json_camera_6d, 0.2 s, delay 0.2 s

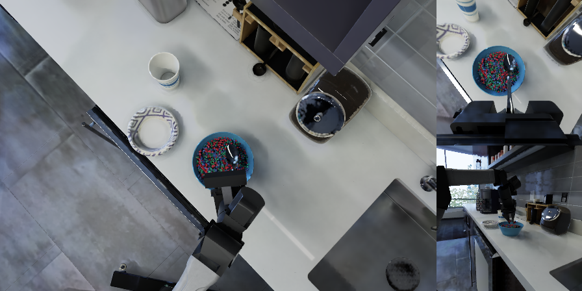R 46 150 882, 9 -38 92, 98 -11 -14, 18. Camera 1178, 0 -19 -98
{"arm": {"position": [0.046, 0.150, 0.882], "rotation": [-0.154, -0.921, -0.359, 0.984, -0.108, -0.145], "gripper": 0.018}}

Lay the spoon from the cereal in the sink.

{"arm": {"position": [0.049, 0.149, 0.852], "rotation": [-0.170, -0.896, -0.411, 0.977, -0.098, -0.191], "gripper": 0.000}}
